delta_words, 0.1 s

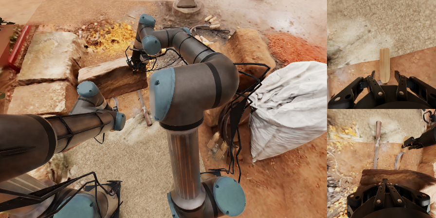R -150 660 597, -31 94 -16, -86 -35 -37, 1. L -295 789 334, 0 100 0, -94 0 -33, 66. Camera 831, 4 89 46, 100 -5 0

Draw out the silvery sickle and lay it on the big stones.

R left 4 up 8 away 10 tipaway 1 close 1 L left 1 down 4 close 1
